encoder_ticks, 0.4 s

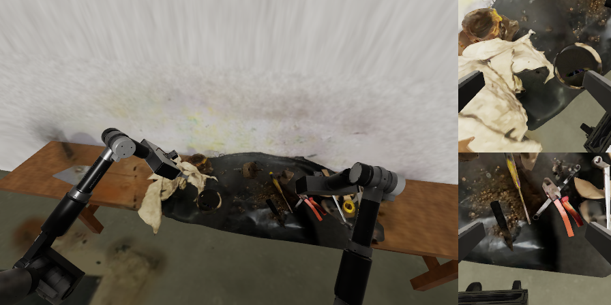R joints 115 -108 -78 -111 -18 103 -16, 572 -302 210, 47 -3 -88, -5 -100 0, 82. L joints -118 -83 123 -104 -29 90 8, 671 189 222, 35 -42 -84, -77 -64 0, 82. Torso joints 416. Base. Camera 143 1 804, 73 -1 -68, -1 -100 0
3358,822,1166,785,1838,3217,1865,82,706,1101,3448,867,1718,3067,2141,82,416,0,0,2048

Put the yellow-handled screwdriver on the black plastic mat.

3358,822,1166,786,1839,3217,1865,82,706,1101,3448,867,1718,3067,2142,82,416,21,0,2056
